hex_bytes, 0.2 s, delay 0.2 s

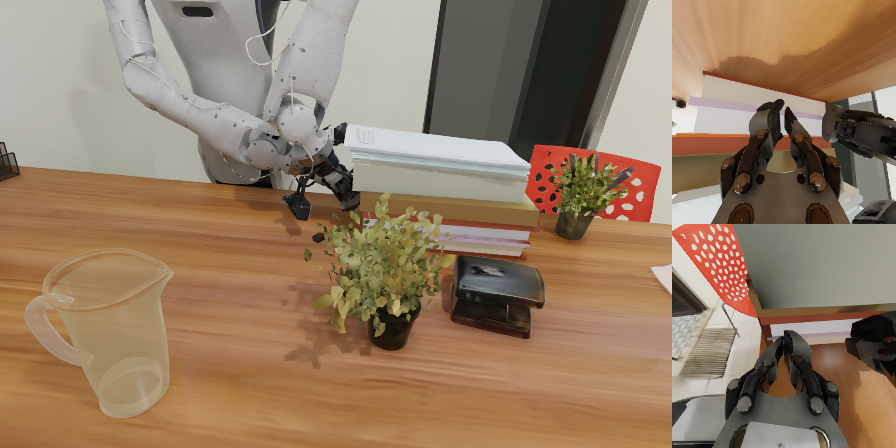R 79 450 967, 94 29 -17, -18 -1 -98, 0. L 59 447 875, 55 81 18, -38 5 92, 0. Camera 498, 2 50 87, 100 -4 0

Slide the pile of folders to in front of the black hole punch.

7F6807800800800800FFF800800800800800800FFF
